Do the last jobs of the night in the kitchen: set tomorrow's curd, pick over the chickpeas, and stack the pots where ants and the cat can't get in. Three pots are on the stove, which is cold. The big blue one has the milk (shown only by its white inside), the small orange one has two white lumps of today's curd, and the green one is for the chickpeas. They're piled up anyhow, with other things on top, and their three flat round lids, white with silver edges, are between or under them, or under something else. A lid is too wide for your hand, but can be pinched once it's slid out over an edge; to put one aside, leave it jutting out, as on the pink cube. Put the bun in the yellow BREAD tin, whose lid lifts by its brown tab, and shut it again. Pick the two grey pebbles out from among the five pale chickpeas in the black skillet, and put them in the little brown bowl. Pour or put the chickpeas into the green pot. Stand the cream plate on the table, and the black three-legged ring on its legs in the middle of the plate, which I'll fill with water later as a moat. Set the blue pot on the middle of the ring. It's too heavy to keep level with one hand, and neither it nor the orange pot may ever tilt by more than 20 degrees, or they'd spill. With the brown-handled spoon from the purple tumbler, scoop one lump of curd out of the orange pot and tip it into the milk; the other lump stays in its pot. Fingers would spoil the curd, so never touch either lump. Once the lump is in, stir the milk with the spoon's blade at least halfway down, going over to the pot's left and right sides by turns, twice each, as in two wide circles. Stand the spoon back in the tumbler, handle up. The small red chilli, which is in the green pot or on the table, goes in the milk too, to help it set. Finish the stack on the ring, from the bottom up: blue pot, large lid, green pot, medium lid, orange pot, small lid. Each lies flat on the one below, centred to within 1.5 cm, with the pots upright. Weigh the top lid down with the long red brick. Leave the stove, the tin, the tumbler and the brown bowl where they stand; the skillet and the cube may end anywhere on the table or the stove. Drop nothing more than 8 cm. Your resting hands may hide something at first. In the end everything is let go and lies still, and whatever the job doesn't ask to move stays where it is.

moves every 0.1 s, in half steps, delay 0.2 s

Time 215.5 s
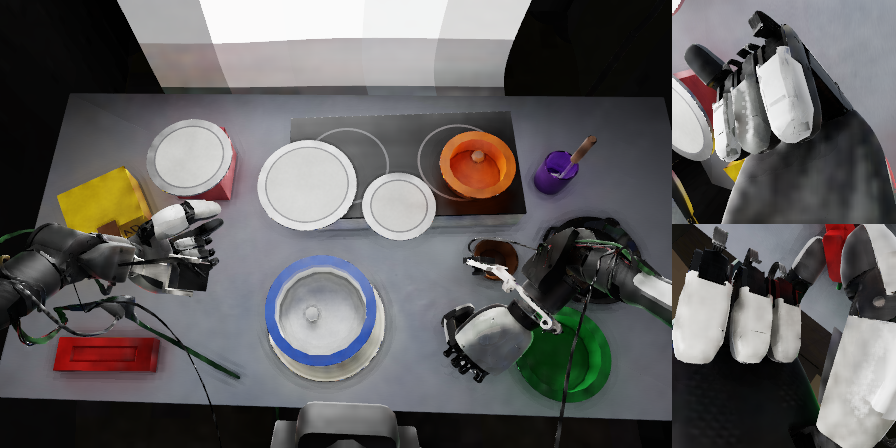C569 R545715283514598485571500571014 L446681324558516580491599487024

R504444504
R504426506
R506424508
R506454506
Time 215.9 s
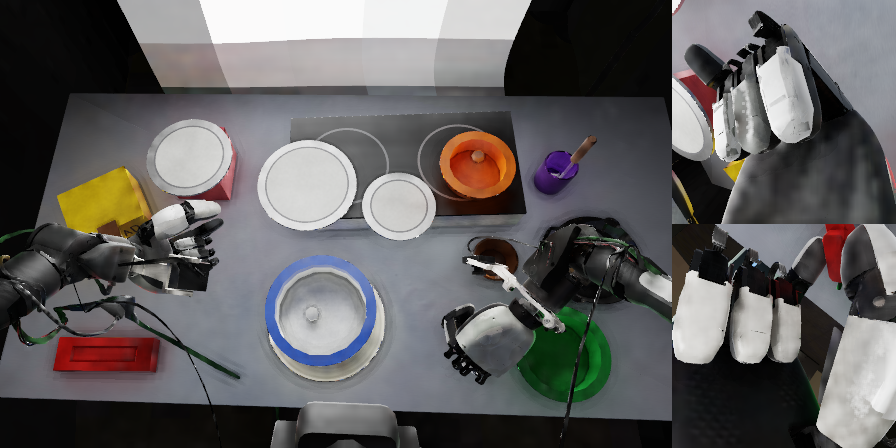C569 R544709282514598484570501571014 L446681324558516580491599487024

R506480504
R508498502
R504500500
R502500502
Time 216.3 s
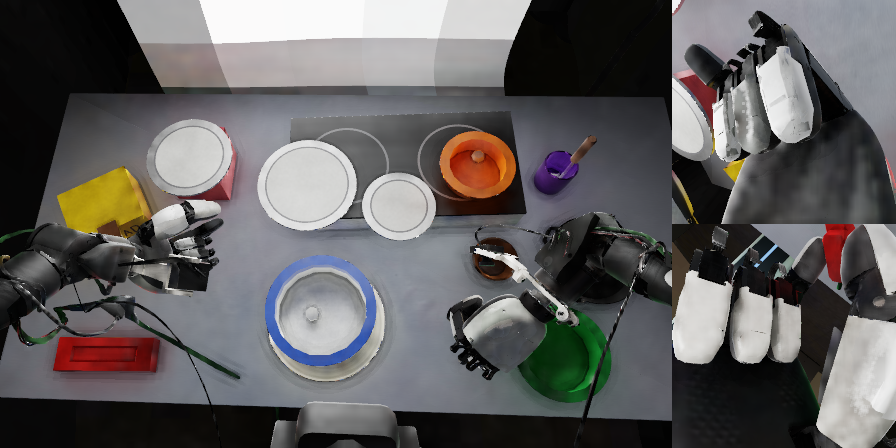C569 R545701283514598485570501571014 L446681324558516580491599487024

hold
R476486507500500502500
R451472512496498504500
R423452518496492508500
R409442516496488508500
R405434517498486506500
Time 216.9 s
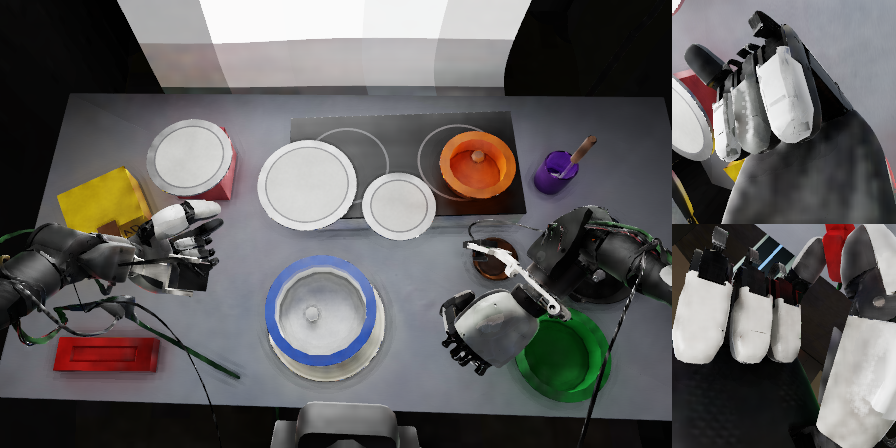C569 R539697285514597483570502571014 L446681324558516580491599487024

R407432515500484506500
R413446514502484504500
R421462514502484500500
R429470513504486500500
